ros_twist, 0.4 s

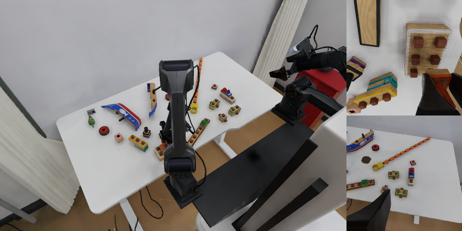R 94 -288 364, 77 8 -63, 14 -99 5, 125. L 205 226 85, 0 29 -96, -100 7 3, 30. Camera -257 508 932, 53 -37 -77, -57 -82 0

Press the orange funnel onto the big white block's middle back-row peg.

right_twist: {linear: {x: 0.000, y: 0.000, z: 0.000}, angular: {x: 0.00, y: 0.00, z: 0.00}}
right_gripper: {position: 0.125}
left_twist: {linear: {x: -0.018, y: 0.006, z: -0.013}, angular: {x: 0.00, y: 0.01, z: -0.04}}
left_gripper: {position: 0.000}
